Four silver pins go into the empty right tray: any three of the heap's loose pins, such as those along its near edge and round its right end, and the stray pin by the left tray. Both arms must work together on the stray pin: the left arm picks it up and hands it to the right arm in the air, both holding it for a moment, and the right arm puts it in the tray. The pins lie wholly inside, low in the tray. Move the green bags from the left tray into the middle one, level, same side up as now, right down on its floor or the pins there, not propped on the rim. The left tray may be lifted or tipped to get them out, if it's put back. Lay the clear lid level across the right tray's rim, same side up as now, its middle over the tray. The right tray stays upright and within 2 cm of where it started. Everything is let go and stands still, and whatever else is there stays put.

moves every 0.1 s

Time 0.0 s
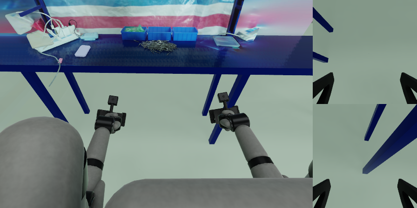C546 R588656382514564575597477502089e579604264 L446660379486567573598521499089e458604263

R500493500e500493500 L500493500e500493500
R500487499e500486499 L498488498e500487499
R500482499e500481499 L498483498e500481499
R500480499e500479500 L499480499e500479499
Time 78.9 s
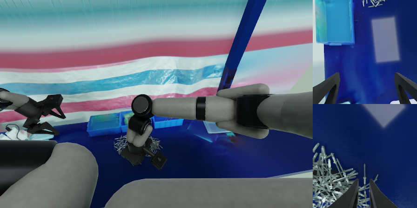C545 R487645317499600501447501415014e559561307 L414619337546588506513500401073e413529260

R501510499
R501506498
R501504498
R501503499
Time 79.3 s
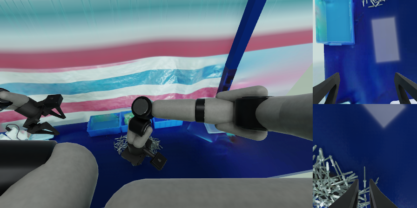C545 R487647317500600501447500415014e559562306 L414619337546588506513500401073e413529260

R501503499
R501502499
R501502499
R501502499
R501502499
R501502499
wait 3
R500506499
R500510498
R499509496
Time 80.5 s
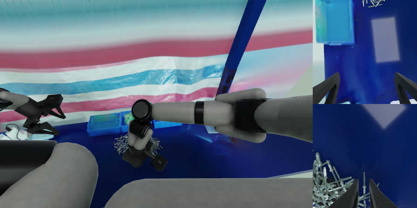C545 R488649316500600501448501415014e559563306 L414619337546588506513500401073e413529260

R498506498
R498505500
R499505500
R499505500
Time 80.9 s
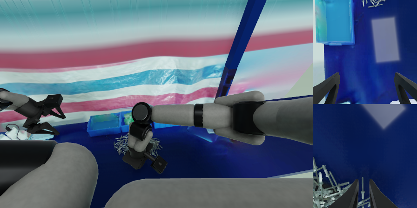C545 R488651316500600501448501415014e558565305 L414619337546588506513500401073e413529260

R498504500
R498503500
R498503500
R498503501
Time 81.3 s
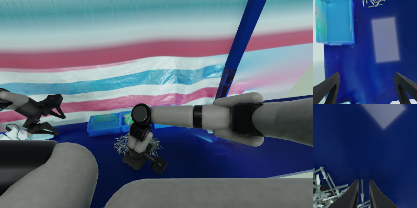C545 R488653316500600500448501415014e558565305 L414619337546588506513500401073e413529260

R499503500
R499503500
R498502500
R499501501
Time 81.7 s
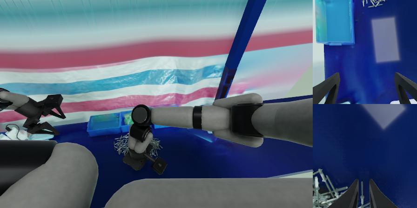C545 R488653316500600500448500415014e558566305 L414619337546588506513500401073e413529260

R498501501
R498501501
R498501501
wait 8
R499502501500501501495
R499503501500501501495
R499503501501501500495
R499503500500501500495
